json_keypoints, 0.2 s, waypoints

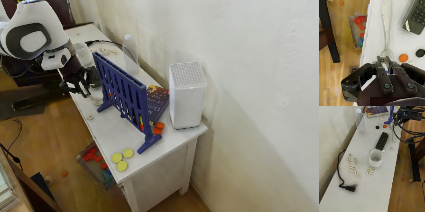R 397 45 58, 12 -10 -99, 99 0 12, 18. Camera 184 -597 556, 50 52 -69, 70 -71 -3
{"arm": {"points": [383.0, 56.9, 176.4, 378.2, 44.5, 55.7, 415.5, 44.5, 60.0]}}

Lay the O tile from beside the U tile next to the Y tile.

{"arm": {"points": [345.3, 25.5, 181.8, 357.1, 14.3, 62.4, 376.8, 15.1, 66.0]}}
